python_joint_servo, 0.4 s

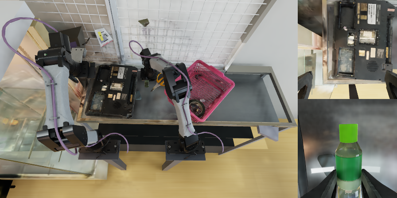R joints 25 131 99 -47 -3 26, 433 -19 22, 17 13 -98, 0 -99 -14, 27. L joints 12 74 91 -80 6 11, 273 269 301, 46 -2 -89, -1 -100 1, 90. Camera -175 -19 896, 47 -1 -88, 1 -100 2
right.servo_j([0.434, 2.278, 1.730, -0.813, -0.054, 0.452])
right.gripper.move(0.027)
left.servo_j([0.210, 1.297, 1.582, -1.391, 0.113, 0.192])
left.gripper.move(0.090)

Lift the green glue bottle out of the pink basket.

right.servo_j([0.435, 2.278, 1.730, -0.811, -0.050, 0.453])
right.gripper.move(0.052)
